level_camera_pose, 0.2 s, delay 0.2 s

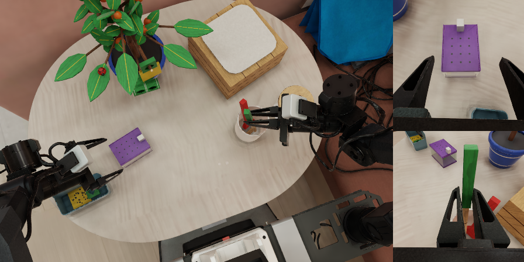R 121 734 193, -94 32 10, 9 -3 100, 11. L -206 815 119, 71 54 45, 53 1 -85, 80. Camera 910, 0 98 22, 100 0 0
R530683298406532510509497600011 L449704280571554545553501415080

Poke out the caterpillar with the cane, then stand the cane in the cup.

R531693297406534510510498599000 L444696274570555546554500416080
